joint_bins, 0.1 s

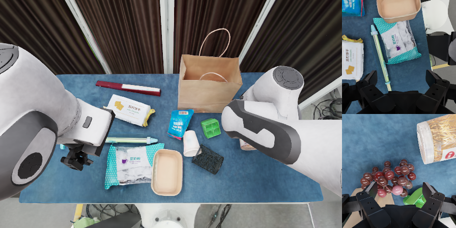R joints 4 20 3 -126 -1 153 55, 586 -177 102, 13 3 -99, -99 6 -13, 78. L joints -1 -39 0 -155 0 113 45, 326 250 295, -3 0 -100, -100 1 3, 85. Camera 248 25 776, 39 8 -92, 20 -98 0

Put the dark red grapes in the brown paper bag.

128 129 128 128 128 129 128 236 128 128 128 128 128 128 128 255
